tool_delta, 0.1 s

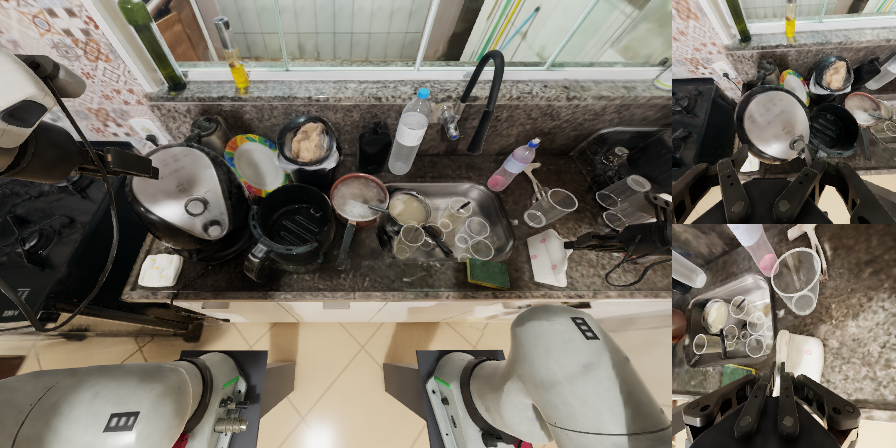R 653 597 263, -26 92 29, 95 31 -11, 9. L -361 319 280, 1 87 49, 100 0 -3, 88. Camera 716, 0 87 49, 100 0 0

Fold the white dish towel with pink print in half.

R499557531505499502491
